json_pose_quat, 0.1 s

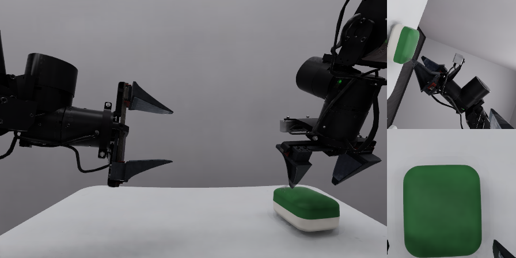R 331 -226 92, 42 7 -90, 17 -99 1, 87. L 307 47 180, 40 -91 -13, 35 1 94, 87. Camera -39 -6 203, 100 1 -3, 1 -100 -1
{"right": {"position": [0.331, -0.226, 0.092], "rotation": [0.015, -0.972, -0.085, -0.218], "gripper": 0.087}, "left": {"position": [0.307, 0.047, 0.180], "rotation": [0.658, 0.702, 0.273, 0.028], "gripper": 0.087}}

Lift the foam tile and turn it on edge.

{"right": {"position": [0.332, -0.225, 0.088], "rotation": [0.021, -0.971, -0.089, -0.221], "gripper": 0.088}, "left": {"rotation": [0.658, 0.701, 0.274, 0.027], "gripper": 0.088}}
